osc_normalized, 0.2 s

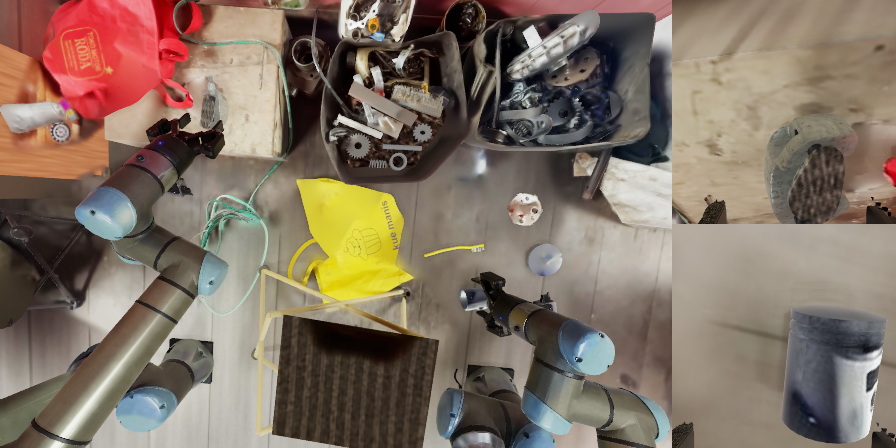R 319 -360 91, -6 14 -99, -97 -23 3, 88. L 702 349 206, 67 -12 -73, 17 98 0, 72. Camera 560 18 864, -10 3 -99, 8 -100 -3

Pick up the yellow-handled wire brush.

[0.347, 0.165, 0.043, 0.356, 0.079, 0.058, -1.00, 0.000, 0.000, 0.000, 0.000, 0.000, 0.000, -0.66]
